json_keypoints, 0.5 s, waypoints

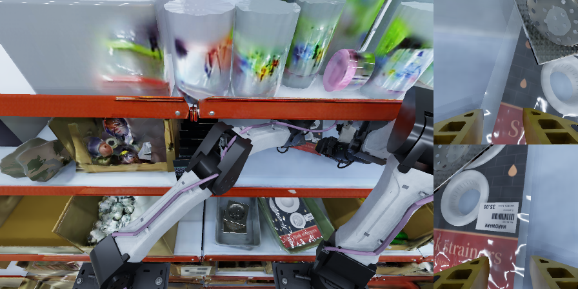R 411 -385 335, 73 12 -67, -17 -92 -35, 31. L 467 -265 335, 67 -30 -68, -8 -94 33, 31. Camera -96 22 874, 70 -2 -72, 0 -100 2
{"right": {"points": [323.4, -399.6, 415.9, 415.3, -361.6, 344.0, 406.6, -409.0, 326.2]}, "left": {"points": [385.8, -229.2, 416.2, 464.5, -288.8, 343.4, 468.7, -241.4, 326.6]}}

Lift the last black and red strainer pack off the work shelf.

{"right": {"points": [325.1, -392.6, 415.7, 417.6, -355.5, 344.0, 408.4, -403.1, 326.1]}, "left": {"points": [382.6, -235.9, 415.5, 459.5, -299.2, 343.8, 465.6, -250.9, 326.2]}}
